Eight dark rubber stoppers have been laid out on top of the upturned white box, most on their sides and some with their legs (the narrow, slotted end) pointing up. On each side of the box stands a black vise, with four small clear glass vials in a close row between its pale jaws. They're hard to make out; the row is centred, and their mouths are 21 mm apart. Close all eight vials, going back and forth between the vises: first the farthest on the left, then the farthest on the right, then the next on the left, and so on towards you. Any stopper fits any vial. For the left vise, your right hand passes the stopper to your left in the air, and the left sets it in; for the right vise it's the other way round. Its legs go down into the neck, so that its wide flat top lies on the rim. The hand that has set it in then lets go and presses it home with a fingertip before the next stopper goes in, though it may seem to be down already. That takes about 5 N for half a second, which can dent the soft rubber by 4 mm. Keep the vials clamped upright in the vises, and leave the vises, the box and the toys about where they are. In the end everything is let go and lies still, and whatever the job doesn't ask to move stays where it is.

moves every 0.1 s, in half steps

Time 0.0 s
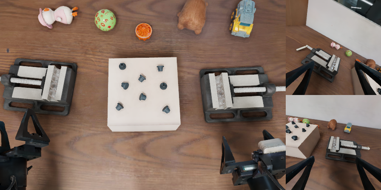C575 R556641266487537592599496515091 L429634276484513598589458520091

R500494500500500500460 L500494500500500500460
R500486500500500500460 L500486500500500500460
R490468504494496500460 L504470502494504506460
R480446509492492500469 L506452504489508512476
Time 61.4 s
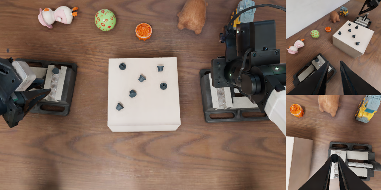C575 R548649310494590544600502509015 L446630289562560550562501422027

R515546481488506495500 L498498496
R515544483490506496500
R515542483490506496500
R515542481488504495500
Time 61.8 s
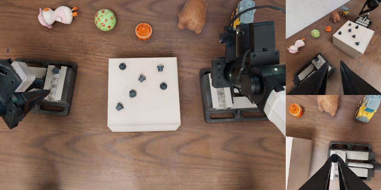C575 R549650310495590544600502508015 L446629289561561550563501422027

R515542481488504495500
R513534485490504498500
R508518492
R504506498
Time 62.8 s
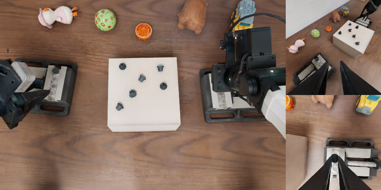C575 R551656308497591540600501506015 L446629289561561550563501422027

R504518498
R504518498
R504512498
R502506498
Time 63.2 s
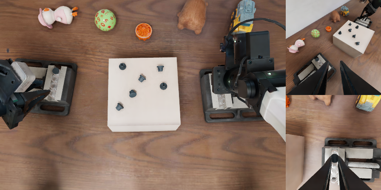C575 R552658308497592540600501505015 L446629289561561550563501422027

R500502500
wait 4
R500502500
hold
R500506500
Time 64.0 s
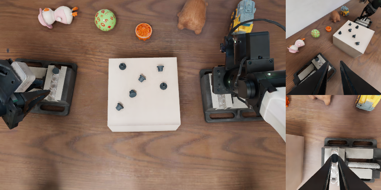C575 R552659308497592540600501505015 L446629289561561550563501422027

R500506500
R500508500
R500508500
R498506500
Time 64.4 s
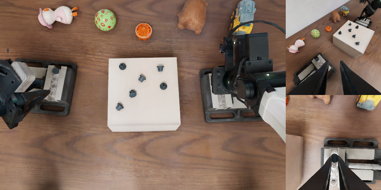C575 R552660308497592540600501504015 L446629289561561550563501422027

R498504498
hold
hold
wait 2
R498502502
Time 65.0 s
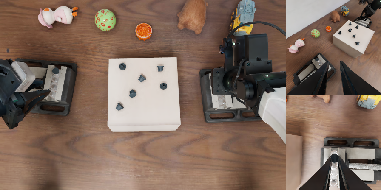C575 R552660308497592540600501504015 L446629289561561550563501422027

R498504502
R500506500
R498506498
R498504498498500500514
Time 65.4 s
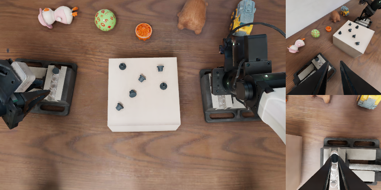C575 R552661308497592540600501504017 L446629289561561550563501422027

R498502500498500500514
R498502500500500500508
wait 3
R500498500
hold
R500490500496500500500
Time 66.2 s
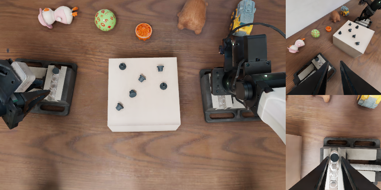C575 R552662307497592539600501504027 L446629289561561550563501422027

R500484500492500500500
R500480504478500499500
R497472520470500501500
R497476526460500500500
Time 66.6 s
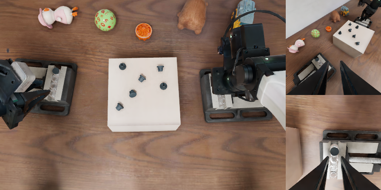C575 R552661304499598520600500504027 L446629289561561550563501422027

R499480526456502502500
R499484528468502503500
R499486526482502503500
R497484520494502504500
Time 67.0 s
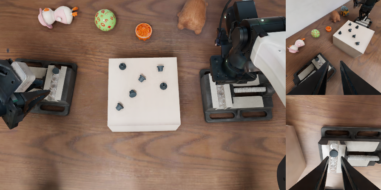C575 R552661306501600499600499504027 L446629289561561550563501422027

R497484518
R497486514
R497488512
R498490510
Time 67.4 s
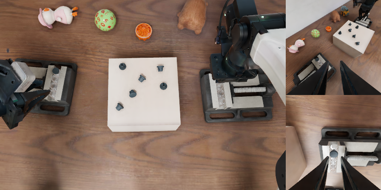C575 R552661306501600499600499504028 L446629289561561550563501422027

R498490510
R498492510
R500494506
hold
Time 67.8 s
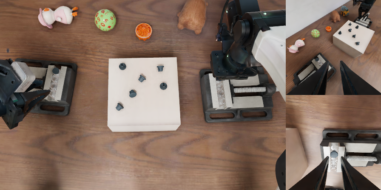C575 R552659308499600500600501503028 L446629289561561550563501422027

hold
hold
hold
R498502498500500500473
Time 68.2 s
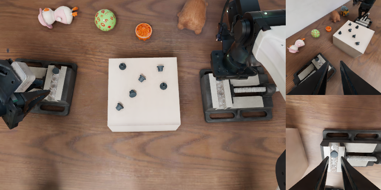C575 R552659308499600500600501503018 L446629289561561550563501422027

R498502498500500500473
R496506496500500500493
R494510494
R494516490
